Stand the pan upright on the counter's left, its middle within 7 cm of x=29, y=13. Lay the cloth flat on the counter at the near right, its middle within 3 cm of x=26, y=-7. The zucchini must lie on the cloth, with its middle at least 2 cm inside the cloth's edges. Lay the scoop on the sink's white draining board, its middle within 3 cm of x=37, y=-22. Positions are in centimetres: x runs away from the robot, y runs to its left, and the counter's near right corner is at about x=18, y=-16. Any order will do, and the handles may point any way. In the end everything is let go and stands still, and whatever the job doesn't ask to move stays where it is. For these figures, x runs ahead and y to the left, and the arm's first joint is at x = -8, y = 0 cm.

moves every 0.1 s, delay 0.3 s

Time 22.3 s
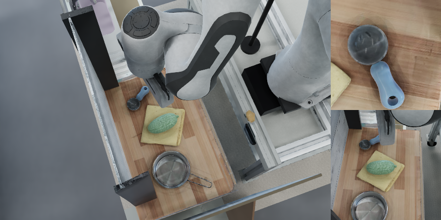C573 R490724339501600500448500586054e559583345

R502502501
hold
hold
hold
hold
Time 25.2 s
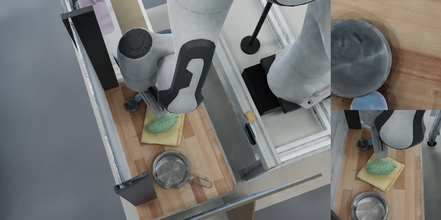C573 R485742338499600500445500583022e542594342

R513464509
R516477507
R516486505501499497500
R515491504501499497500
R514492504501499497500
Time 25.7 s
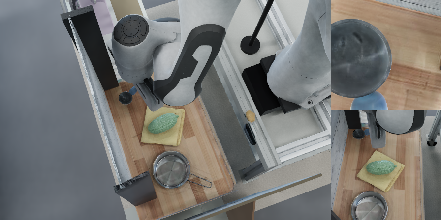C573 R483731339498600499445499584022e549589344

R513492504
R510491503
R507492502
R504494501
R502498499
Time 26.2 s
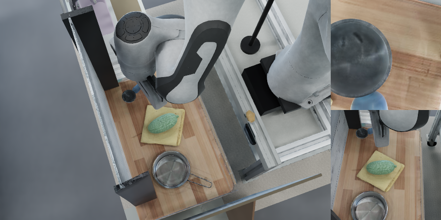C573 R486730340500600500445500583022e551587344

hold
R499502498
R498503499
R498503499
R498503500
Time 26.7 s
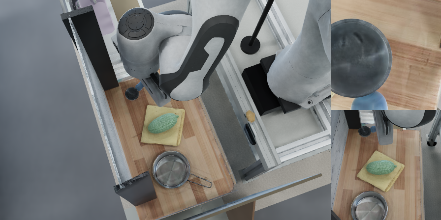C573 R487728340500600500444500583021e554586345

R498503500
R498503500
R498503499
R498502499
R498502499
R497501500
R497501500
R497500500
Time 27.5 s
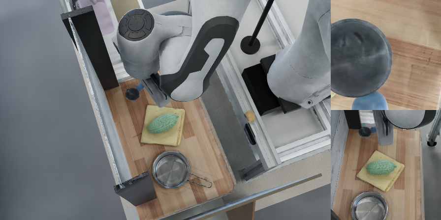C573 R488728340501600500444500583021e554586344

R497500500
hold
hold
hold
hold
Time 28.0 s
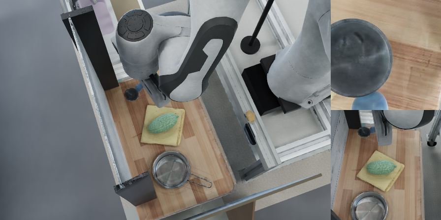C573 R487728340500600500444500583021e554586344

hold
R501500507
R502500513500499500500
R503500532500496500500
R505500548500493500500
R495502559499491500500
R485503562499490500500
R471505552499490500500
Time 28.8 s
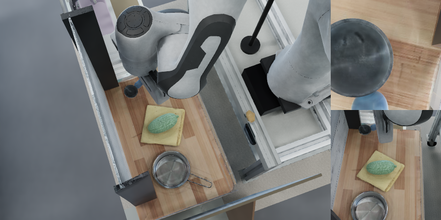C573 R486729346500600501443500582021e553587346

R460508541499491500500
R458515527499492499500
R460521518499493498500
R472523509498495498500
R484522504498497497500
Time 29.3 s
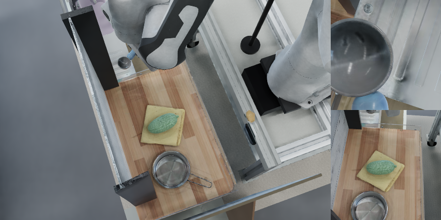C573 R477729366498600501436498576021e548590353

R493518501498498498500
R497513500498498498500
R498507499
R497502499
R498500499498498500531
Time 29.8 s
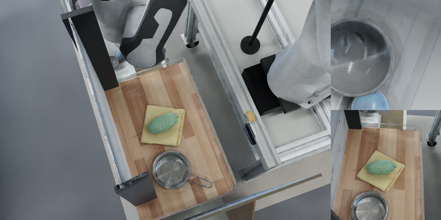C573 R471737368500600502434499575021e539595354

R499500500498498500531
R499500500498498500521
R499499500
hold
hold
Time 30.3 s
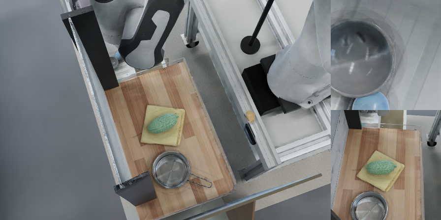C573 R470738368501600501433499574054e538596355

hold
hold
hold
hold
hold
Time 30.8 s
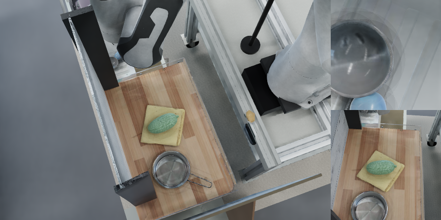C573 R470737368500600500432500573050e538596355

hold
hold
R503494501
R505488501
R514473498500501500500
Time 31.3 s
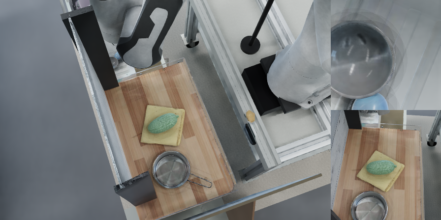C573 R470737368501600500432501573050e539596355

R523458494500502500500
R536450479500505501509
R548447465501507501509
R556459447501510501506
R560471435501511501500
R560483430501512501500
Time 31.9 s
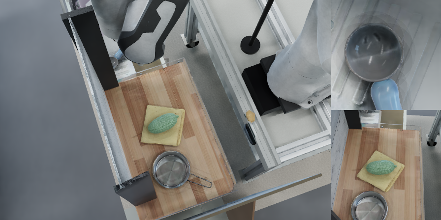C573 R474728365501600499434501575060e547590353

R559490430501512501500
R556493433502512502505
R553494435502513503505
R548495441502512504500
R544495447501511505500
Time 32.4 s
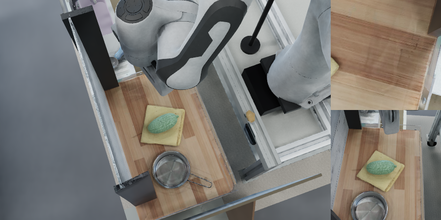C573 R493722339504600499445503583061e563582346

R534495462501509505500
R526495474501507505500
R516495488500505505500
R510496496500504504500
R507497500500503504500
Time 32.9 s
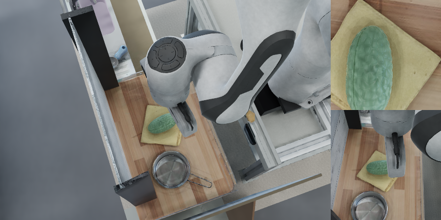C573 R506722319504600500454502589064e570580341

R506497501500503504500
R506497501500502504500
R506497501500502504500
R506498501500501503500
R504498500
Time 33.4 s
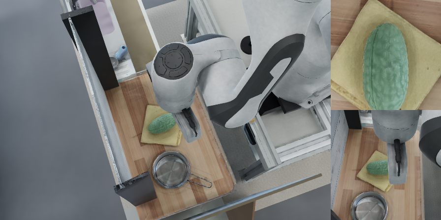C573 R507721318503600500456502590064e572580341

R502498500
hold
hold
hold
hold
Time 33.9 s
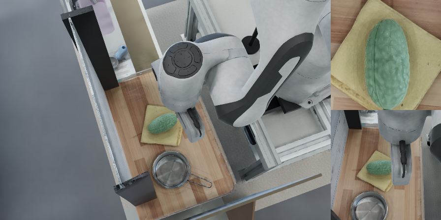C573 R509720318500600500457500590064e574579341

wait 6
R495506498
R491510496
R480521491
R470531486500499500500
R469539486
R471546487
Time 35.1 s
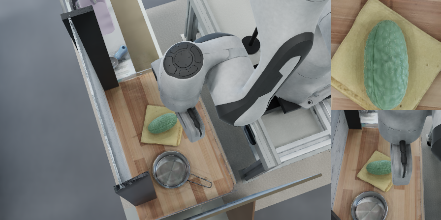C573 R508721318500600500456500590064e570580340

R480546491
R486544494
R491537496
R492530496
R493523497
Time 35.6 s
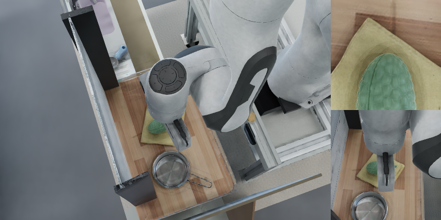C573 R501734314500600500455500589064e555586337

R493518497
R493515498
R494514498
R494513498
R494512498
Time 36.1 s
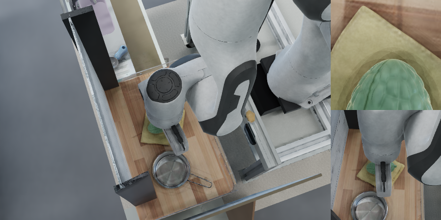C573 R501742314500600500455500589064e545592334

R494509498
R494507498
R495506498
R495506498
R495506498
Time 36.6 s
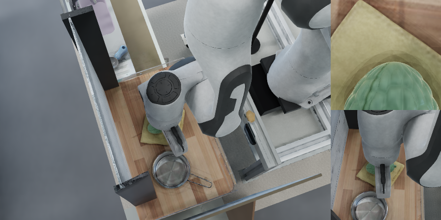C573 R500744314500600500455500589064e543594333

R495506498
R496506499
R497506499
R499505500
R500505500
R500505500
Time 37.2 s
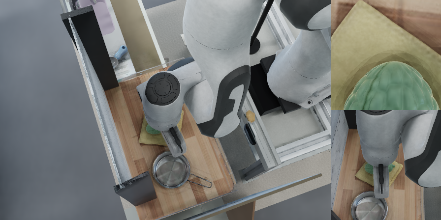C573 R499744314500600500455500589064e543594332

R500505500
R500505500
R500505500
R500505500
R500505500
R500505500
R500505500
R501504506500496499500
R503503511500493499500
R507503523500487499500
R512503535500482499500
R518503545500479499500
R524503551500478498500
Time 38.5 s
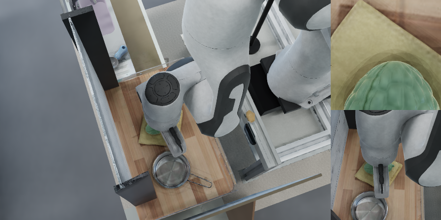C573 R499744314499600500451499587064e542594334

R529503552501477497500
R532503552501477496500
R531503544501480496500
R529503537501484496500
R525503525500489496500
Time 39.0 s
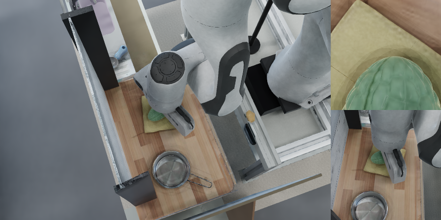C573 R501744328497600500430498571064e542594339

R521503516500493496500
R517497511500496496500
R516491508500497497500
R514476507501498497500
R513461505501498497500
